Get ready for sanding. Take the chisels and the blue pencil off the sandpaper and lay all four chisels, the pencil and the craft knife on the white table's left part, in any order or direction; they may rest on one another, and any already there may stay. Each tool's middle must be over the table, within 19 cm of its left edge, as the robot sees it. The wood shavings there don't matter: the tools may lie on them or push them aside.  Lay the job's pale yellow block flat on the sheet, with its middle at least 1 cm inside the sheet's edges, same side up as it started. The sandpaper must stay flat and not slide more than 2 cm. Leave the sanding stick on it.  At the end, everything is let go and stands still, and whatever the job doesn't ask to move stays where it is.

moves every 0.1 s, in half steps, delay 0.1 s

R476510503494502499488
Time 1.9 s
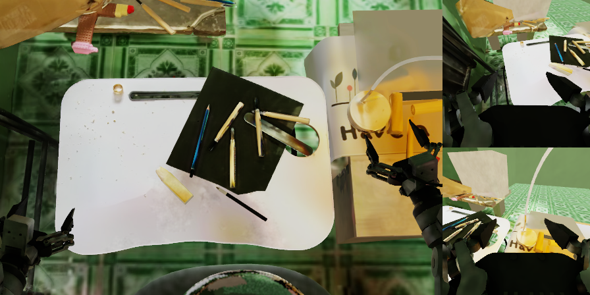C575 R581762333471525592595498531092e593737174 L416766295518559579597501478092e416710147

R453522508487504495488
R415528512475508495479
R395534515467512492485
R395518515471508493479
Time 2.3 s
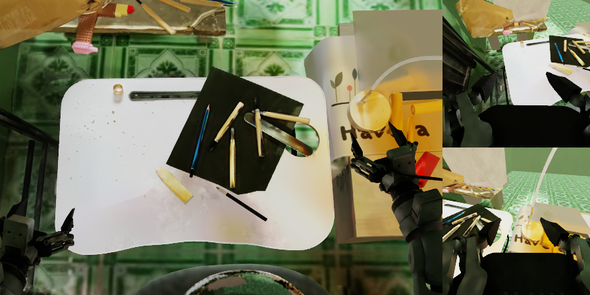C575 R572770334478541589597498525076e593740177 L416766295518559579597501478092e416710147

R411510515475506497485
R439508513482506498479e605486586
R451510508485502496485
R454518504483502492478
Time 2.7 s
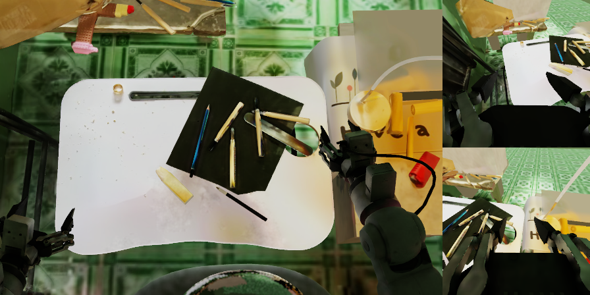C575 R557774337486557581598500518049e603743196 L416766295518559579597501478092e416710147

R446518505479504494485e594466640
R439518509475504495486e564476663
R435522514473506493492
R422530518469510494495
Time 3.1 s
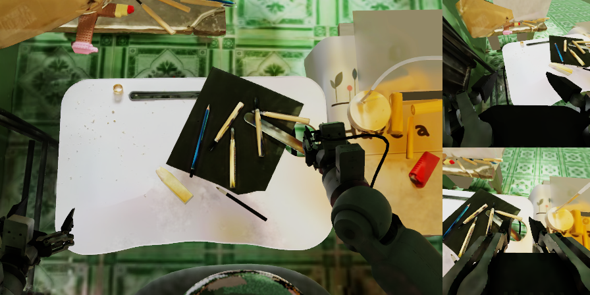C575 R547778337490570571599500513033e615739220 L416766295518559579597501478092e416710147

R406536520463512496500e428532674
R404532522468510498500e409532646
R410530523471508497500
R429530515478506499500
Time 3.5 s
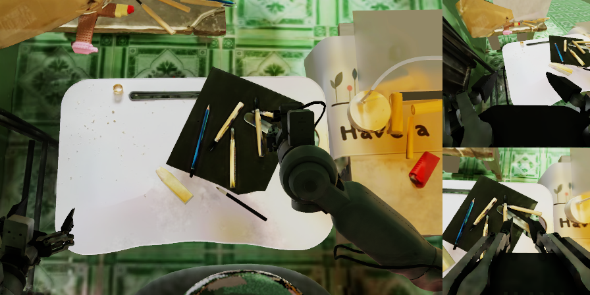C575 R530785339497586552600501505030e605743250 L416766295518559579597501478092e416710147

R454520520487504495500e494438614
R481512510496502497500
R501504508
R506504501
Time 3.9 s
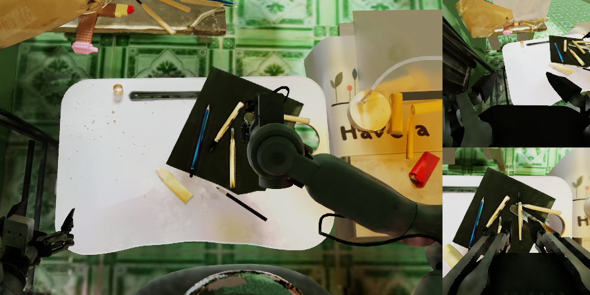C575 R520789341498590544600500503030e601736269 L416766295518559579597501478092e416710147

R506502501
R504502502
hold
hold
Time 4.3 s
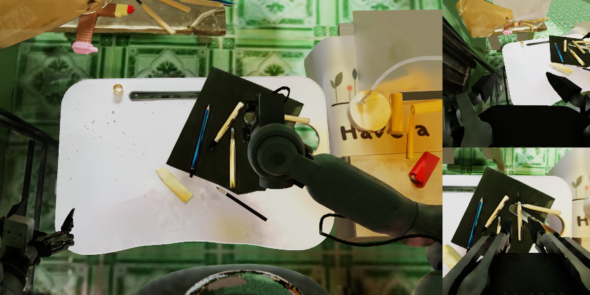C575 R521789341499590544600500503030e601736268 L416766295518559579597501478092e416710147

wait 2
R500522500
R500546502
R502560496e513486506
R502558496e514478514
R506540501
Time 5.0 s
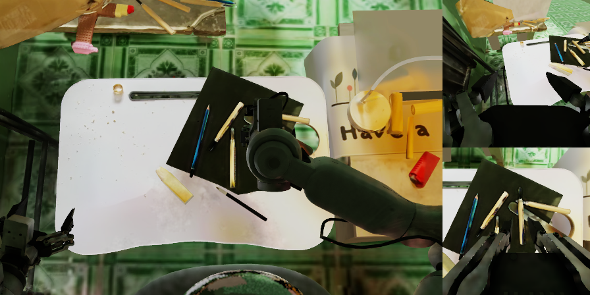C575 R520797341498589545600501502030e602735268 L416766295518559579597501478092e416710147

R506530499
R502516500498500500471e505488509
R502508496498500500471e505488509
R502500500500500498480
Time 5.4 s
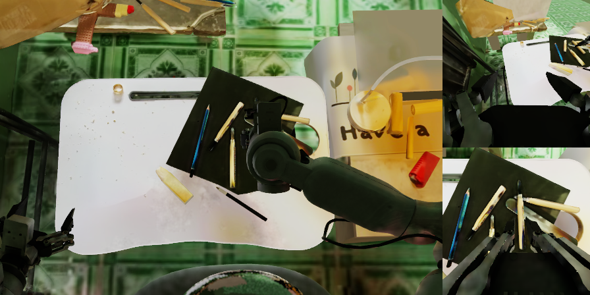C575 R521802342499590544600500502016e603733270 L416766295518559579597501478092e416710147

R500500498500498500489
R498500498500498500489
R500500500500500500489
R498480500
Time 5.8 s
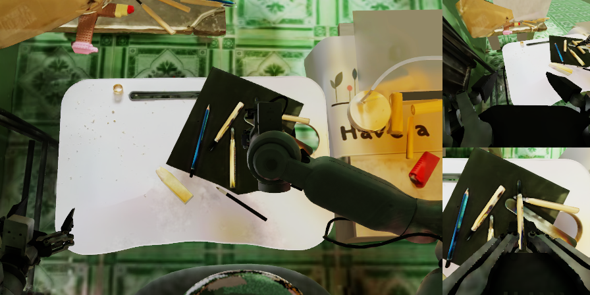C575 R521802342499590544600500503012e604732271 L416766295518559579597501478092e416710147

R496462498
R480448498
R467446494e491470539
R469466496e494474535
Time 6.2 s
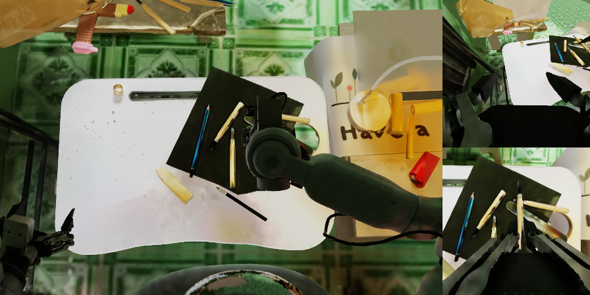C575 R520794340500590543600500501012e603731273 L416766295518559579597501478092e416710147

R486484502
R496500497
R496500498
R496500498
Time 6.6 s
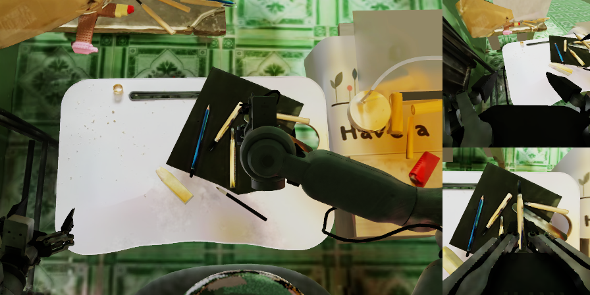C575 R518792341499590544600500502012e602728276 L416766295518559579597501478092e416710147

R496500497
R496500498
R496500498
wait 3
R465500490500492500490
R431498482500484500490
R398496476500470500490
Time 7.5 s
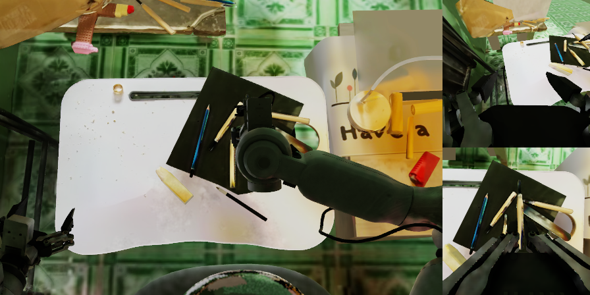C575 R513792339497590544600500506012e600728278 L416766295518559579597501478092e416710147

R386496476502464500490e446480555
R376496473502458500490e443468563
R378494473502454498490
R378496471500452498490
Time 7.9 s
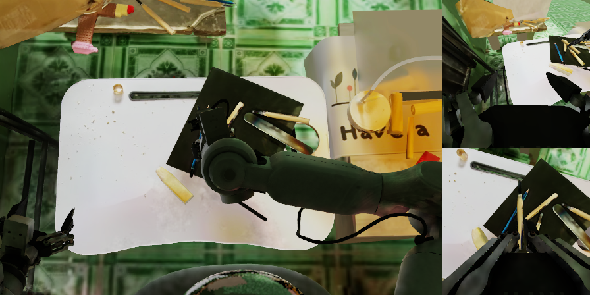C575 R489791333485590542594501533012e589726287 L416766295518559579597501478092e416710147

R378496473500452498490
R378496476502454498490e426458553
R378498476502456500490e420450554
R384510478502460498490
